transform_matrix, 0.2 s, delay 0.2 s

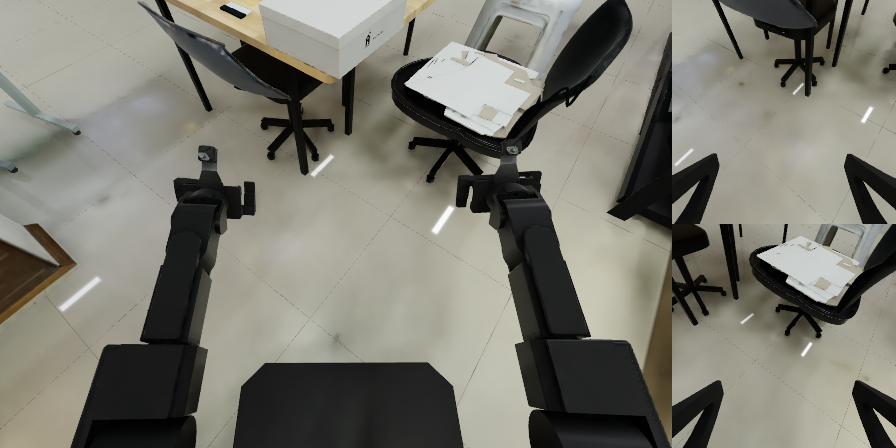R 613 -290 -26, 86 -12 -50, -5 -99 15, 99. L 606 267 -38, 84 10 -54, 3 -99 -13, 99. Base. Camera 218 26 473, 50 0 -87, 0 -100 -1
right matrix: 0.516 -0.051 0.855 0.613 0.104 -0.987 -0.122 -0.290 0.850 0.152 -0.504 -0.026; gripper: 0.099
left matrix: 0.548 0.026 0.836 0.606 -0.098 -0.991 0.095 0.267 0.831 -0.134 -0.540 -0.038; gripper: 0.099
base: 0.000 0.000 0.000

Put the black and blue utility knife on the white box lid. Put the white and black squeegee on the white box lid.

right matrix: 0.649 0.005 0.761 0.617 0.099 -0.992 -0.078 -0.283 0.755 0.126 -0.644 -0.020
left matrix: 0.715 -0.049 0.697 0.612 -0.107 -0.993 0.041 0.266 0.690 -0.104 -0.716 -0.023
